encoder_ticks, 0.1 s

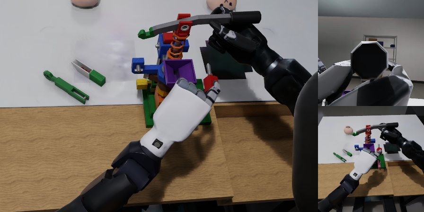R joints -52 -30 40 4 77 2 -5, 518 -19 353, -8 90 42, 100 7 6, 9, tips -4 100 166, -3 130 182, -16 93 120, -33 96 122, -55 97 120. L joints -29 21 -40 -24 80 9 12, 401 -17 286, 78 -58 -23, -2 -39 92, 18, tips 0 113 158, 0 155 167, 8 104 106, 27 105 107, 46 109 110. Camera 3 195 849, 53 -16 -83, -9 -99 13
1454,1704,2505,2090,2920,2068,1986,9,-4,100,166,-3,130,182,-16,93,120,-33,96,122,-55,97,120,1719,2290,1598,1770,2962,2155,2181,18,0,113,158,0,155,167,8,104,106,27,105,107,46,109,110

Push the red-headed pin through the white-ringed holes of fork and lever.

1454,1704,2505,2090,2920,2068,1986,0,-3,100,166,-3,129,181,-16,93,120,-33,96,122,-55,97,120,1730,2242,1646,1786,2912,2169,2236,0,0,112,158,0,155,167,8,104,106,27,105,107,46,109,110
